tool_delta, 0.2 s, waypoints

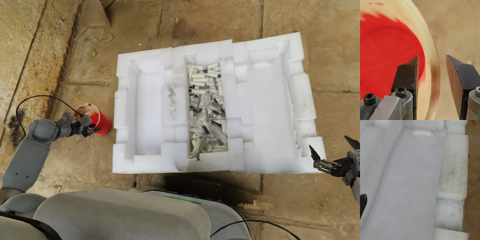R 299 723 101, -17 58 79, 97 -3 24, 101. L -661 985 243, 21 95 23, 66 4 -75, 23. Camera 1110, -21 95 25, 98 21 0

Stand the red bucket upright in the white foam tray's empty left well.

L500500500500500500477
